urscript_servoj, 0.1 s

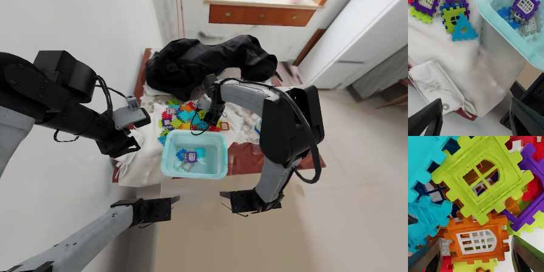R joints 20 118 87 -50 2 -40, 395 -89 30, 15 2 -99, 86 -51 11, 66. L joints 0 75 80 -88 8 55, 219 206 212, 12 -14 -98, -83 -56 -2, 66. Camera 61 4 552, 41 -7 -91, -9 -100 4
servoj([0.3549, 2.0586, 1.5112, -0.8763, 0.0305, -0.6914]) # right
rq_move(83) # right
servoj([0.0008, 1.3056, 1.4012, -1.5418, 0.1382, 0.9612]) # left
rq_move(85) # left

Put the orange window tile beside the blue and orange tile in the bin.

rq_move(87) # right
servoj([0.0016, 1.2968, 1.4022, -1.5432, 0.1384, 0.9647]) # left
rq_move(83) # left
